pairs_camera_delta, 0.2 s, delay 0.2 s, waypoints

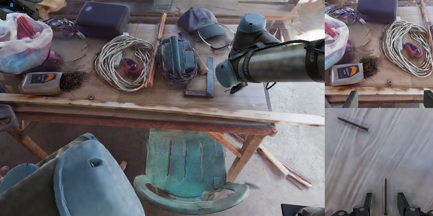R 280 -84 942, 5 56 82, 38 75 -54, 38. L -367 -237 595, 11 9 99, 99 5 -12, 87. Camera 759, -5 -56 -82

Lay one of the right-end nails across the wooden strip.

R: position x=+0 y=+0 z=-1 rotation rx=-0.1 ry=-0.2 rz=-0.4 grip=+2
